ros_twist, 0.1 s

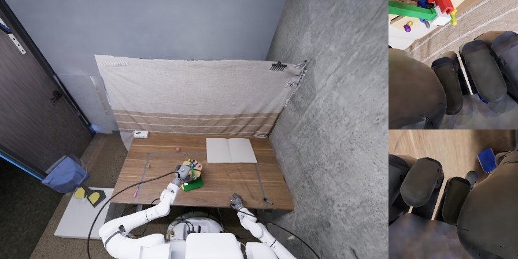R 350 -282 25, 17 -39 -91, -94 -33 -4, 32, tips -14 -147 236, -12 -183 236, 4 -138 136, 28 -137 128, 36 -151 114. L 498 77 265, 39 -22 -90, 92 3 39, 91, tips -68 119 222, -69 224 220, -24 140 124, -1 144 121, 16 150 113. Camera -42 73 1317, 67 -2 -74, -2 -100 1

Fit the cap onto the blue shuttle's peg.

right_twist: {linear: {x: 0.005, y: -0.005, z: -0.019}, angular: {x: 0.00, y: 0.00, z: 0.00}}
right_gripper: {position: 0.033}
right_thumb: {thumb_x: 0.000, thumb_y: 0.000, thumb_z: 0.000}
right_index: {index_x: 0.000, index_y: 0.000, index_z: 0.000}
right_middle: {middle_x: 0.000, middle_y: 0.000, middle_z: 0.000}
right_ring: {ring_x: 0.000, ring_y: 0.000, ring_z: 0.000}
right_little: {little_x: 0.000, little_y: 0.000, little_z: 0.000}
left_twist: {linear: {x: 0.000, y: 0.000, z: 0.000}, angular: {x: 0.00, y: 0.00, z: 0.00}}
left_gripper: {position: 0.094}
left_thumb: {thumb_x: 0.000, thumb_y: 0.000, thumb_z: 0.000}
left_index: {index_x: 0.000, index_y: 0.000, index_z: 0.000}
left_middle: {middle_x: 0.000, middle_y: 0.000, middle_z: 0.000}
left_ring: {ring_x: 0.000, ring_y: 0.000, ring_z: 0.000}
left_little: {little_x: 0.000, little_y: 0.000, little_z: 0.000}
